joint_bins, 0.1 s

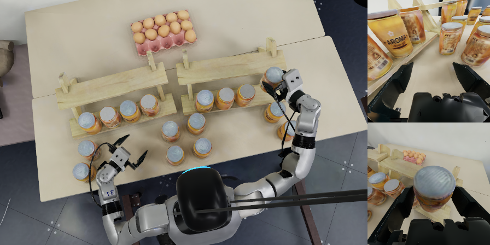R joints -41 -72 -12 23 37 45 53, 371 -312 205, 82 39 -42, 43 -90 0, 64. L joints 1 39 12 -8 -22 3 -53, 257 176 57, 63 -72 -29, -77 -63 -10, 82. Camera 12 48 1270, 24 -4 -97, -17 -99 0

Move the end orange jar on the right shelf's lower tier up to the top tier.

103 135 143 147 119 124 126 68 128 128 128 128 128 128 128 255
